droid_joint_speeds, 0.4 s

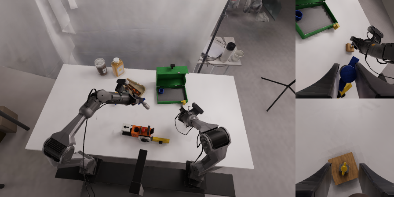R joints 39 97 -42 -44 42 109, 299 -292 66, 31 -38 -87, -78 -62 0, 36. L joints -24 79 -70 -49 50 17, 290 36 302, 32 -75 -57, -47 -65 59, 19. Camera -150 -30 1059, 51 2 -86, 6 -100 1

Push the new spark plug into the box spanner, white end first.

[-0.03, 0.05, 0.01, -0.06, -0.05, 0.04, 0.64, 0.00, 0.00, 0.00, 0.00, 0.00, 0.00, 1.00]
